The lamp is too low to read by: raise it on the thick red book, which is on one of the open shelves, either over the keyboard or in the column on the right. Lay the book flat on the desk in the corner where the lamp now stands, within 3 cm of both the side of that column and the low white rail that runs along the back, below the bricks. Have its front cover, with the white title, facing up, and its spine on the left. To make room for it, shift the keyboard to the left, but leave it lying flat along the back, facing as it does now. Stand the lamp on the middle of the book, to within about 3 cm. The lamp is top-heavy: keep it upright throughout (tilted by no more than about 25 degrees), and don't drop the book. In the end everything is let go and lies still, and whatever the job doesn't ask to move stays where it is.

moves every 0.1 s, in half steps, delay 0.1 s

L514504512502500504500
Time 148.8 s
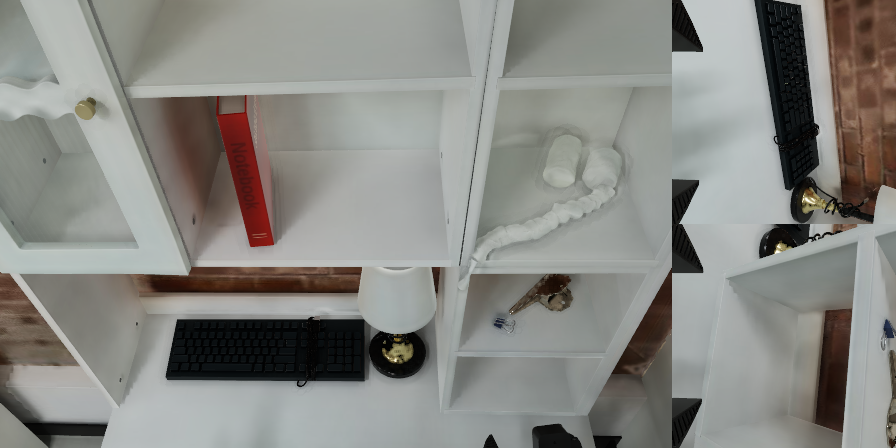C548 R563778368491559580599499511108e577770247 L423778350528556578594498467108e414765222

L527506523503502506500
L558512545505504509493
L575518565508504515493
L598520575510508515490e484516564
L600520578512508517493e487516574
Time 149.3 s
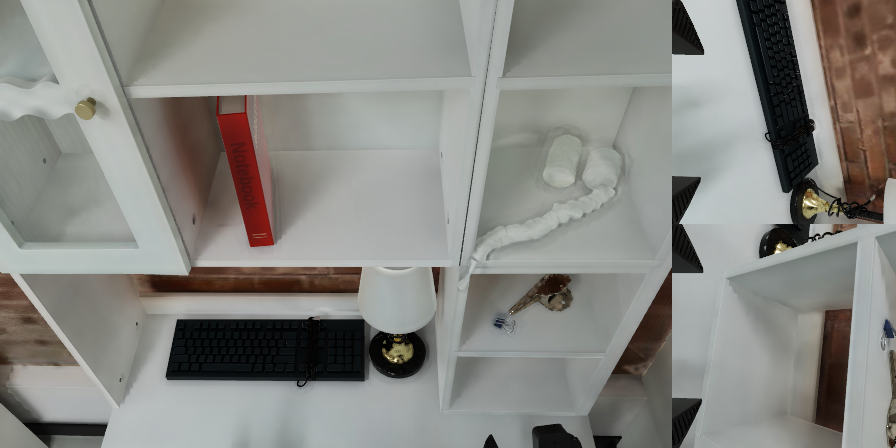C548 R563778368491559580599499511108e577770247 L436782363523554581594511467101e413768232

L602524578510508519493
L604524578510508519495
L604522578510508517493
L602522578510508517495
L601522580510506519493
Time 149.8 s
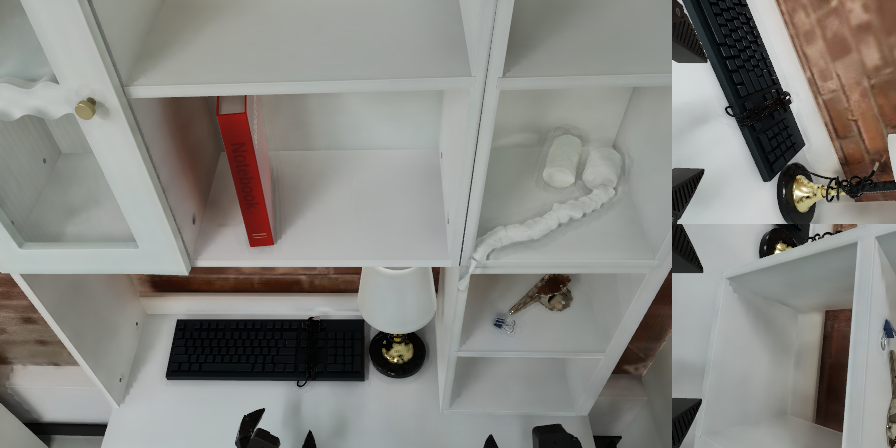C548 R563778368491559580599499511108e577770247 L460788384517549585588531464092e416771253

L603522580510506519495
L600522578510506517494
L594522577508506517500
L583518566506504513500
L570512558505504509500
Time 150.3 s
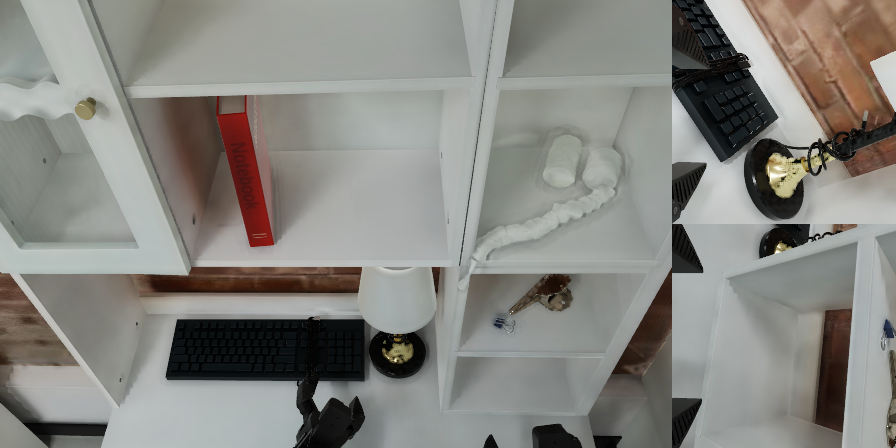C548 R563778368491559580599499511108e577770247 L483793403513544589581547464085e427772273

L545510539503502506500e518486548
L525506523e502486534
L510502513
L502500504
hold
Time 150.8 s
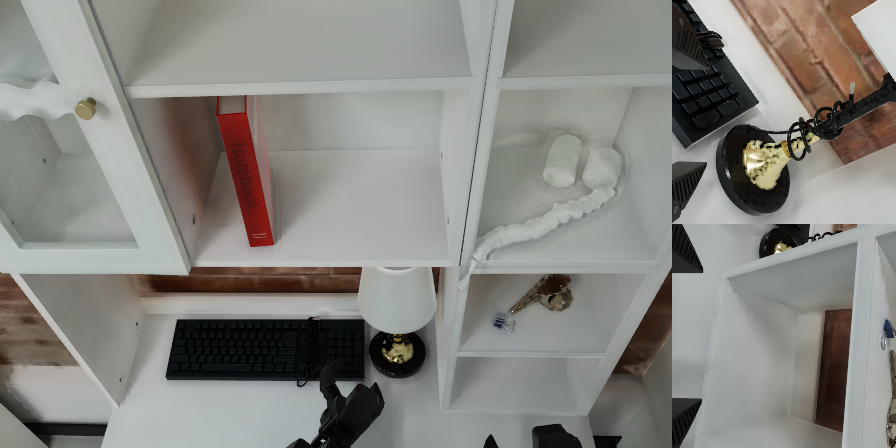C548 R563778368491559580599499511108e577770247 L490795408513543589579549464085e431769282

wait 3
L501504508
L502510514
L504516530
L505520540
L502516546e499480540
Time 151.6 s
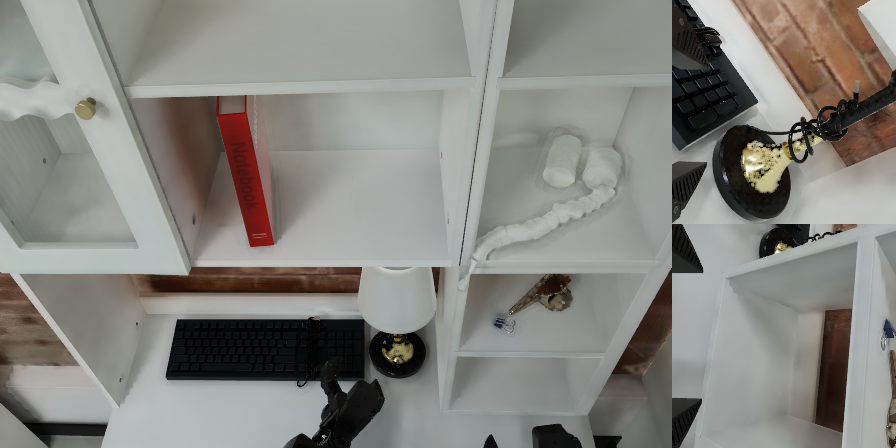C548 R563778368491559580599499511108e577770247 L490797414513543589579549465085e432768285

L500512546e497476543
L489502542
L486502530
L480502517
L469500510
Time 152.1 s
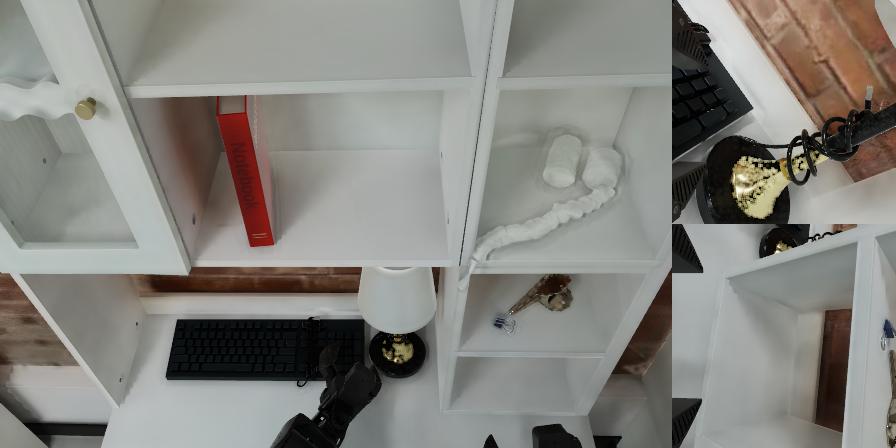C548 R563778368491559580599499511108e577770247 L488799422514544589579549464085e431764291

L455500508e462492503
L444500507e458492501
L443500509
L449500508
L448502506
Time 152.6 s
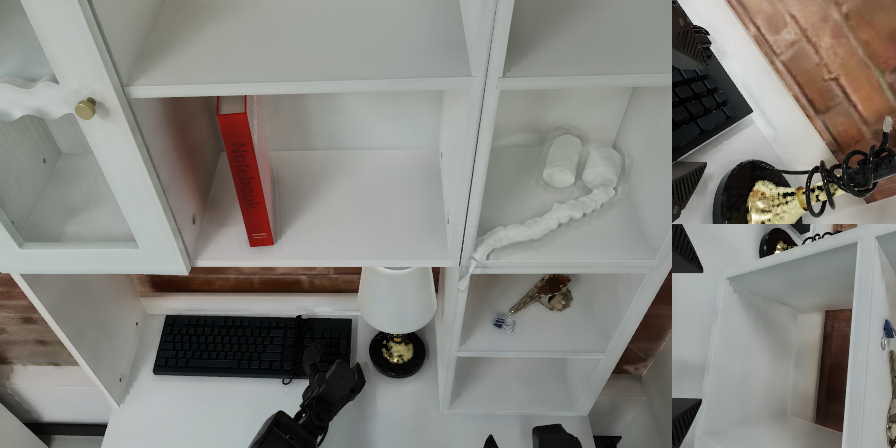C548 R563778368491559580599499511108e577770247 L479799423514543589579549463085e425763291

L446502507
L458502505
L468504504
L482504502
L488502501
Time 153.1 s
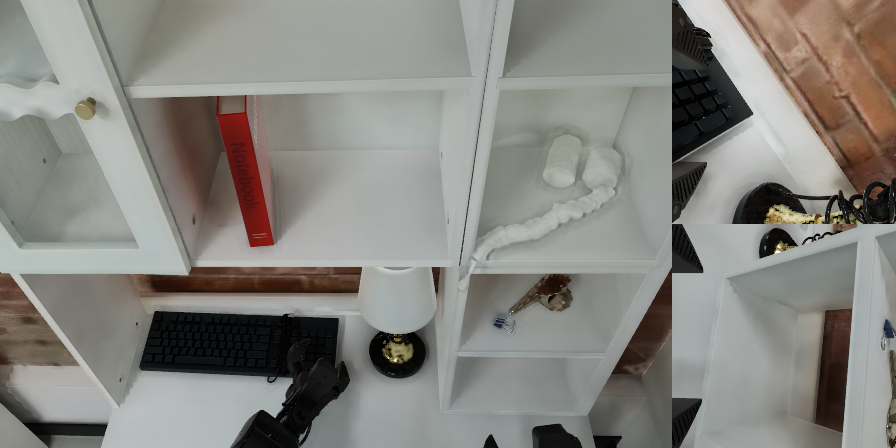C548 R563778368491559580599499511108e577770247 L472799424514543589579549464085e421762291

L488504501
L488504501
L488504501
L488504501
L490504501
L492504499
L492504499
L494504499
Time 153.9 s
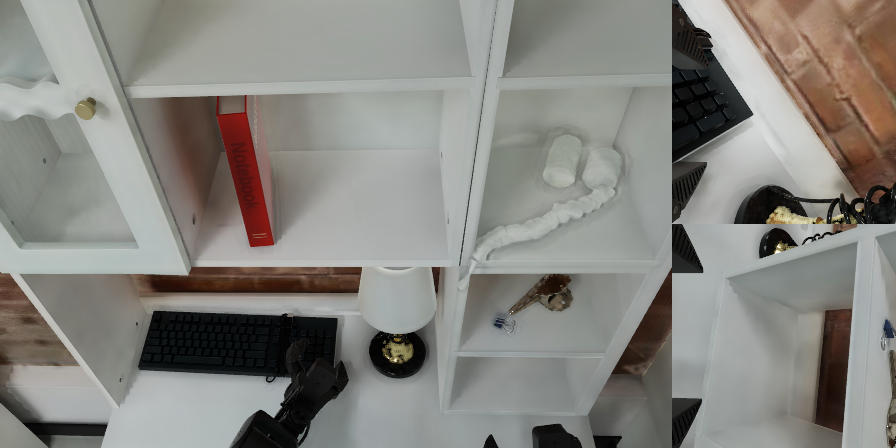C548 R563778368491559580599499511108e577770247 L471799424514543589580549464085e420762290

L494502501
L494502501
L500500498
L503498496
L508484481
L514470468
L515448454503502496500
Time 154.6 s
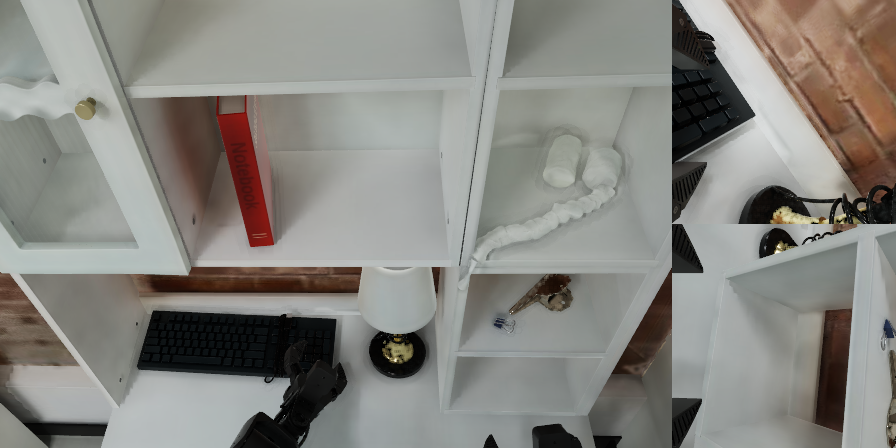C548 R563778368491559580599499511108e577770247 L470797422512544589579550465085e419763289

L511432442505504493500
L503410441511502489500
L502392447518500484500
L498380454526498479500
L493374457531498474500
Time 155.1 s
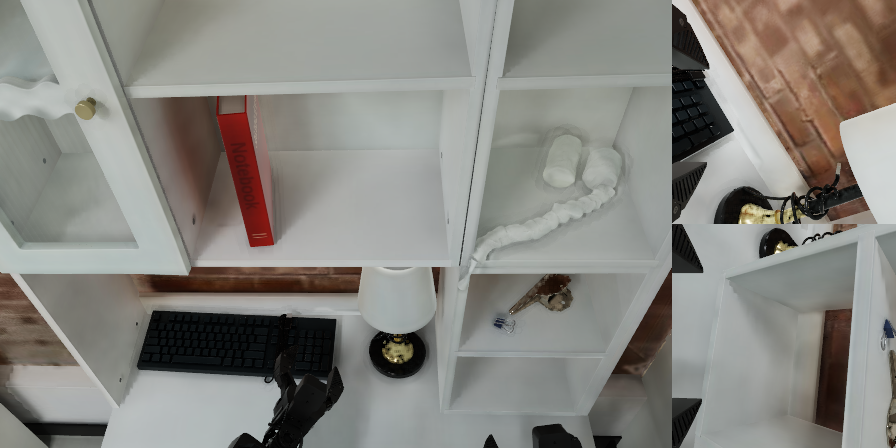C548 R563778368491559580599499511108e577770247 L468774408514531594585546472085e412766277

L491370457533498472500
L487374457531496474500e507520441
L489372457531496474505e518520447
L489370457531496472505
L487370457533496472505
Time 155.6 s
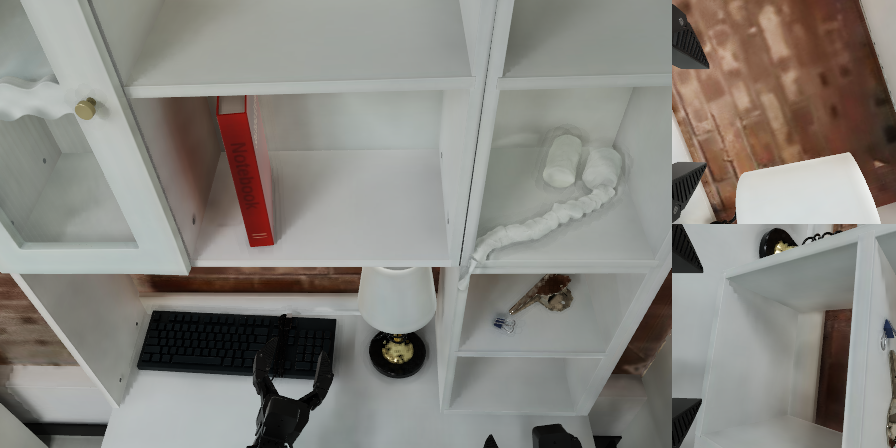C548 R563778368491559580599499511108e577770247 L464744399514503599593533486086e411769264

L487368457533498474500
L487372461531498474500
L487370463531498476500
L492372469530498478500
L493368477528500480500
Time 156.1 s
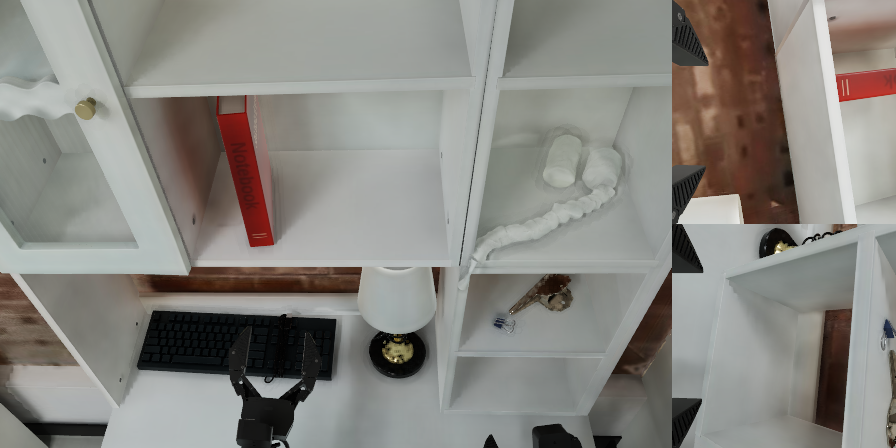C548 R563778368491559580599499511108e577770247 L459710389507471595599513497090e417771262

L498364480528500484500
L496364482527500487500
L500368484527502487500
L498370486527500487500
L501388494521500489500e505478570
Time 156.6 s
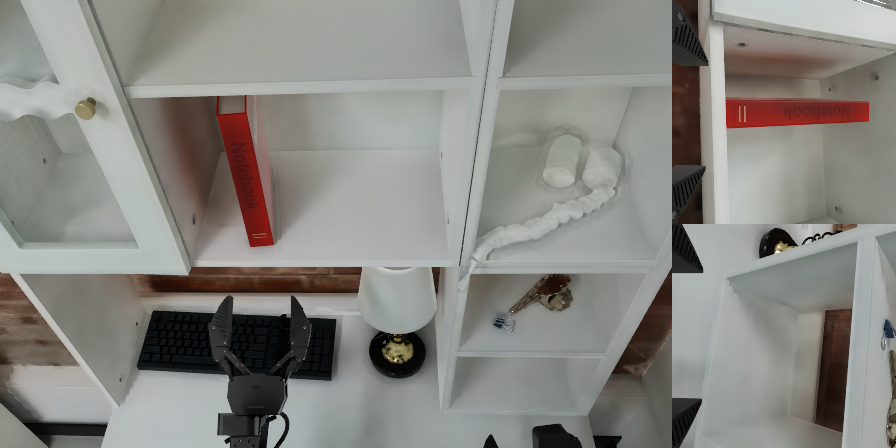C548 R563778368491559580599499511108e577770247 L457678385501450587600502500090e422770273

L504404498517502494500e494472567
L506434499512502499500
L506456499508502499500
L508478499
L508490497e495494507
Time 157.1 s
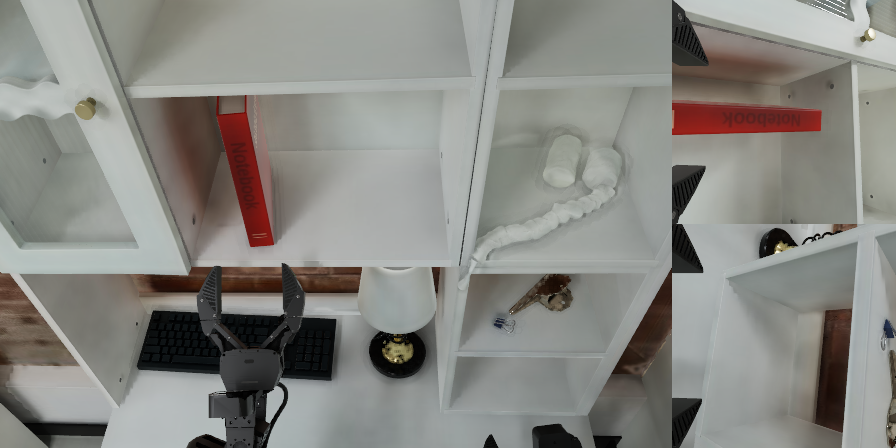C548 R563778368491559580599499511108e577770247 L456664386499443582600500501090e422766284

L508496497e494496503
L505494495
L507494495
L507494495
L505494495
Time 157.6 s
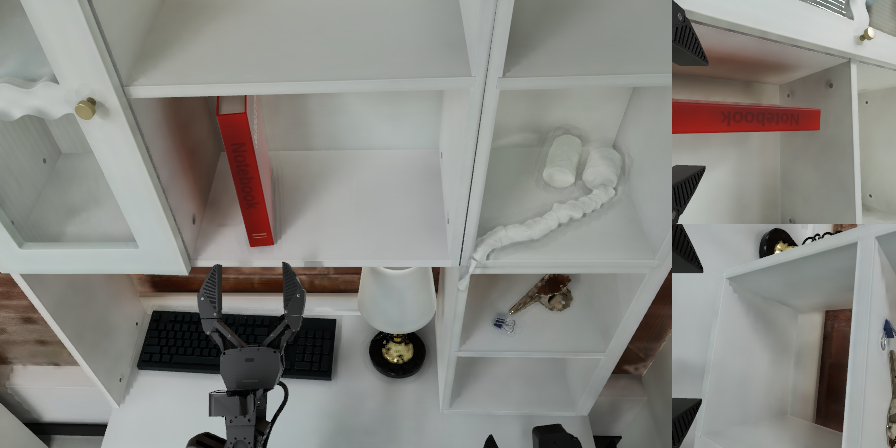C548 R563778368491559580599499511108e577770247 L457664386500443582600500500090e421766285

L502496498
hold
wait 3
R497496504e500500502
R488488516506498497500e503498506
R475476529512498497500e507498507
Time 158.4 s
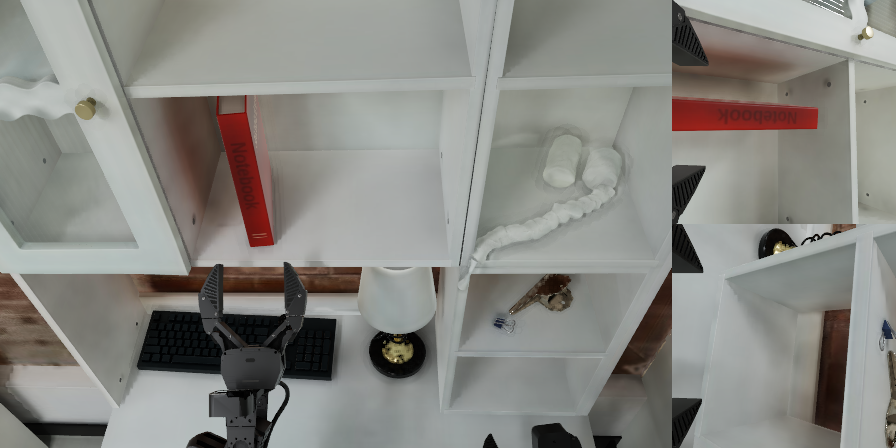C548 R563777369492558581599498511108e578770248 L457663386500443582600500500090e421766285

R458468539518496496500e512496513
R447458547522496495500e516494518
R433456546524494495500e519494524
R421450546526494497500e520492528
R416452538526496497500e520490528
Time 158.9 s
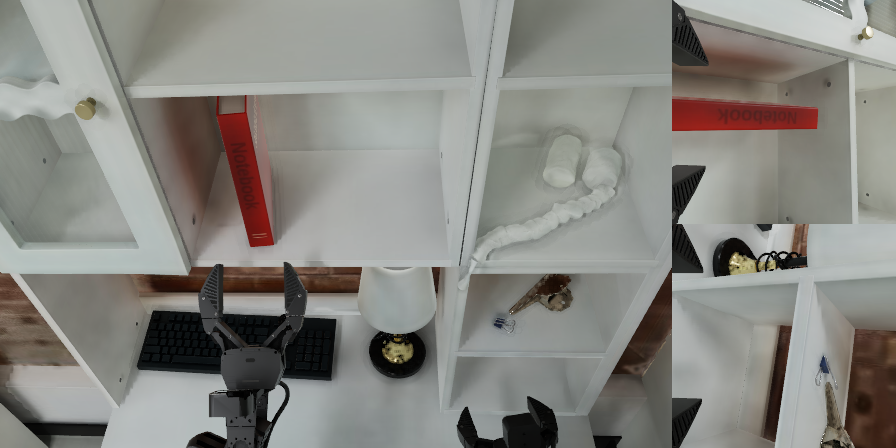C548 R549765381492540591599492512108e581769252 L457663386500443582600500499090e421766285

R411456527526494499500e524488527
R409464515526494501500e525488525
R416474502524496501500e525486525
R418486490521496504500e525486525
R429496480519498506500e525484523
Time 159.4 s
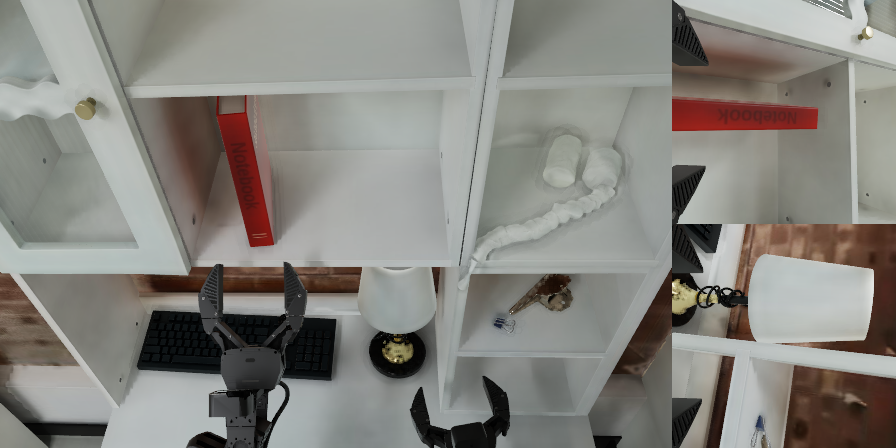C548 R528754384489517598599492512108e587766258 L457663386500443582600500499090e421766285

R440508473515498506500e525484519
R451518466511498507500e524484517
R465522464509500507500e524484515
R475528463507500505500e522486513
R484528466504500503500e517488510
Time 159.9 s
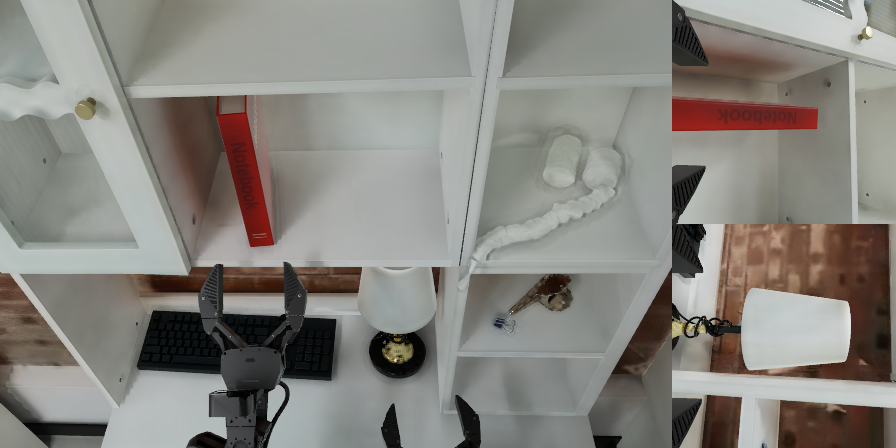C548 R518757376490505599599498511108e593762262 L457663386500443582600500500090e421766285

R490526471502502504500e515490508
R495520478e511492507
R499514488e506494503
R501506496e504498500
hold
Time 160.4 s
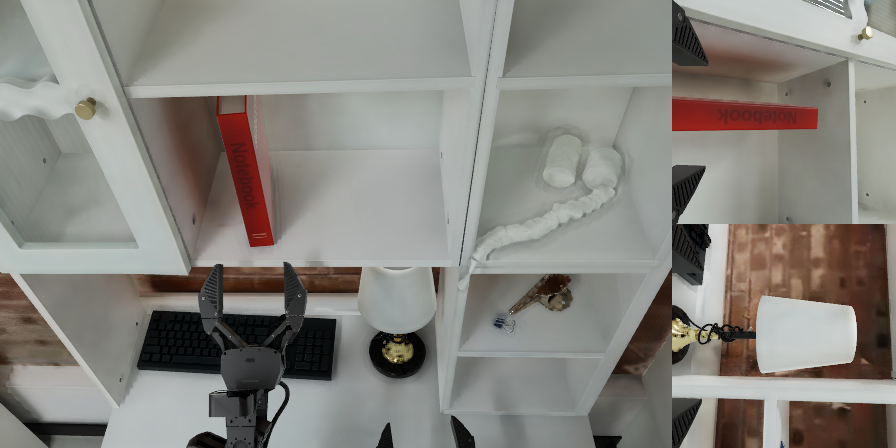C548 R517761371490504599600499510108e595760263 L457663386500443582600500500090e422765286

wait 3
R499500506500502502491 L501498510
R496500513500502502491 L500494518
R489500526502504502483 L501488538500498500495
R486500536502506500486 L500482552500496500495
R483500540500506500482 L501482556500494500490e498470547
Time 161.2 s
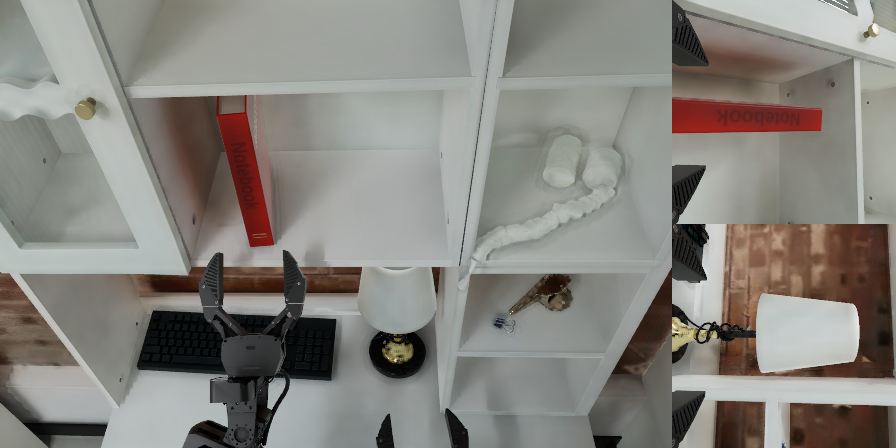C548 R516762374493503600600500507096e592762265 L457661391499443582600499500088e422764289

R485498544500506502487 L501480554502494500492e495468545
R485498546500508502487 L502484550500496502489
R485498546500508500492 L502486546500496502492
R487498546502506500493 L501486540500496500492
R492498549 L501488538500498500495
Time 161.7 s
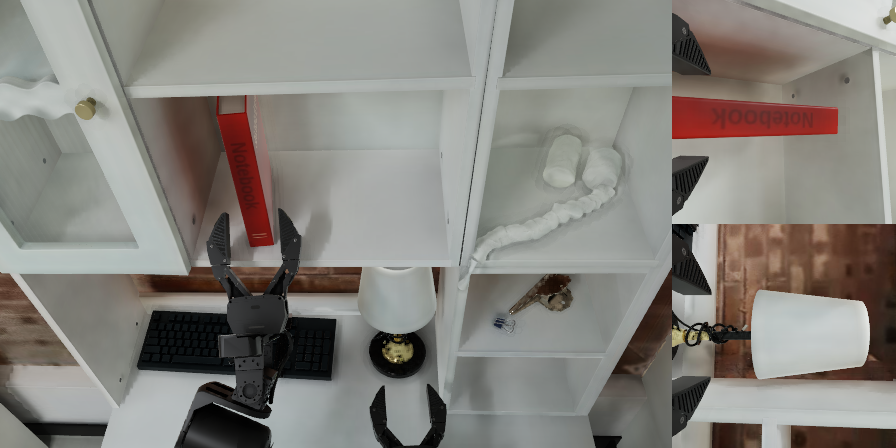C548 R512762385499503600600500501076e582764272 L457657404496442581600499505075e424757299

R494498551500504502495 L501490528e491478521
R498494553 L500494520e484480516
R498494551500502500500 L501498510
R500496548500504500500
R498496534
